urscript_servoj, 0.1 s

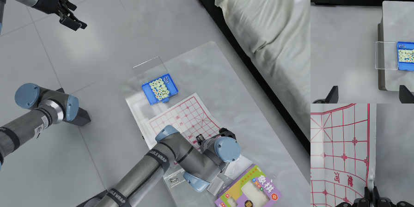R joints -73 -108 -102 -60 90 13, 589 -267 111, 1 0 -100, 5 -100 0, 9. L joints -43 -53 -110 -86 70 41, 370 371 423, 48 1 -88, 3 -100 1, 88. Camera 393 -162 984, 11 21 -97, 88 -47 0
servoj([-1.2779, -1.8864, -1.7737, -1.0449, 1.5733, 0.2318]) # right
rq_move(230) # right
servoj([-0.7555, -0.9172, -1.9237, -1.5041, 1.2234, 0.7176]) # left
rq_move(0) # left

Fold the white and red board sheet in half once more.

servoj([-1.2733, -1.8848, -1.7726, -1.0503, 1.5730, 0.2363]) # right
rq_move(255) # right
